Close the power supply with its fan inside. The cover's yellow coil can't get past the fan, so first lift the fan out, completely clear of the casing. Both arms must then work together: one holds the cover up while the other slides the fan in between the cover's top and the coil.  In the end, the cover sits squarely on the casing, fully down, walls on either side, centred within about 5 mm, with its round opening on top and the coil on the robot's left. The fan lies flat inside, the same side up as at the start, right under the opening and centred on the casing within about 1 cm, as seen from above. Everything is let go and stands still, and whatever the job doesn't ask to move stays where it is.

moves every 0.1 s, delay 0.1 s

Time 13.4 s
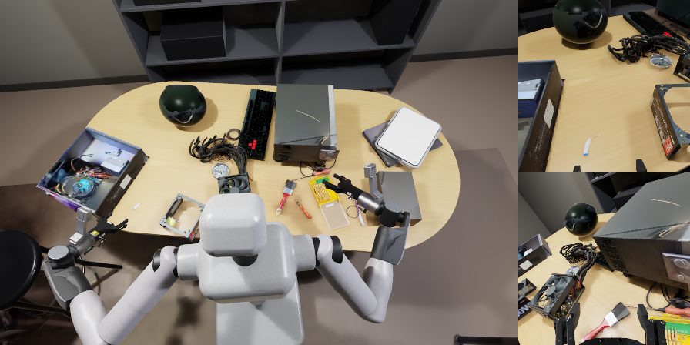C563 R554773384428524565566552554071e577767266 L342794353533558575591502458071e375742245

R450514523494492524500e502515528
R447515520492491522500e501514529
R446516518490491521500e501512530
R445517515489491520500e501510530
R445520512488490518500e501509530
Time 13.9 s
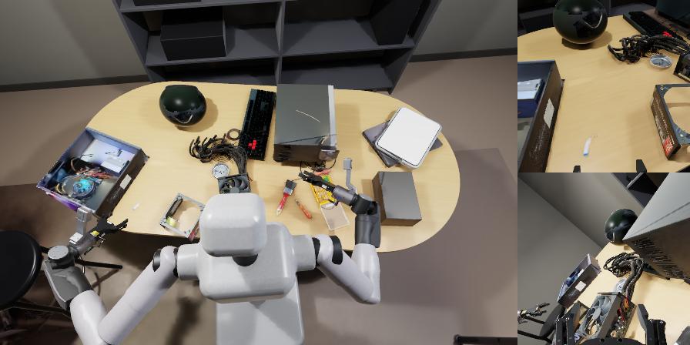C563 R528781393414501552531581550071e577773279 L342794353533558575591502458071e375742245

R446522508487490515500e501507531
R448523506486490512500e501505530
R451524502486490510500e501504529
R455525499486490508500e501502528
R459527496486491505500e501501526
